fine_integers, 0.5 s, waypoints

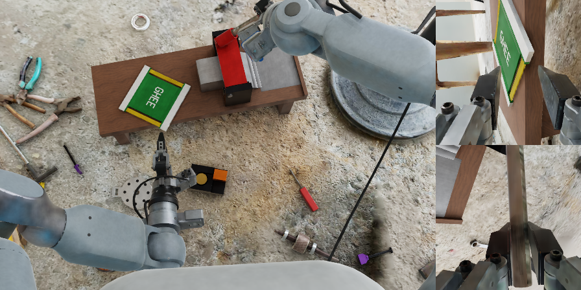R 682 -128 325, 61 7 -79, 63 55 54, 15. L 442 128 166, 96 4 -29, -29 -2 -96, 31. Camera 104 7 1197, 29 -2 -96, -5 -100 0
68226,-12811,32474,11779,22587,4958,1503,44196,12841,16573,-14505,13881,-10332,3146

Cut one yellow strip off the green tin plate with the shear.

68220,-12799,32495,11785,22597,4955,0,44078,13804,15709,-14510,13500,-10250,2981
